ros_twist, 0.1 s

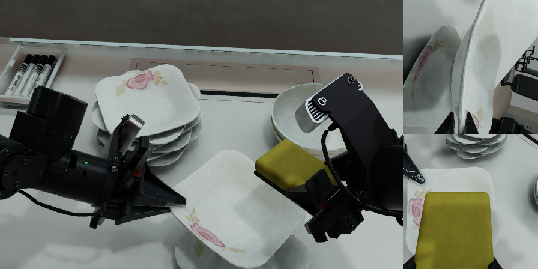R 280 -123 210, 45 55 -70, 74 -67 -5, 47. L 304 35 117, 11 -87 -48, 7 -48 88, 9. Camera -25 -28 609, 67 5 -74, 8 -100 0

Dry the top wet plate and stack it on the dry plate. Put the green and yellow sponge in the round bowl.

right_twist: {linear: {x: -0.004, y: -0.058, z: 0.008}, angular: {x: -0.09, y: 0.36, z: 0.08}}
right_gripper: {position: 0.002}
left_twist: {linear: {x: -0.013, y: -0.015, z: -0.035}, angular: {x: -0.05, y: -0.07, z: -0.05}}
left_gripper: {position: 0.000}
